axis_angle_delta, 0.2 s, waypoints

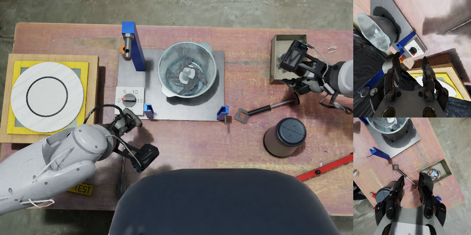R 461 -271 208, 28 50 -82, 87 -50 0, 36. L 321 160 176, 37 -25 -90, -65 62 -44, 51. Camera 188 23 1067, 17 0 -98, 3 -100 0

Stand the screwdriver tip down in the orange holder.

right position: 0.0 -0.1 -0.1; rotation: 0.00 0.03 1.00 0.6; gripper: 3.8
left position: -2.7 0.5 -1.4; rotation: 0.61 -0.04 -0.79 8.0; gripper: 5.0
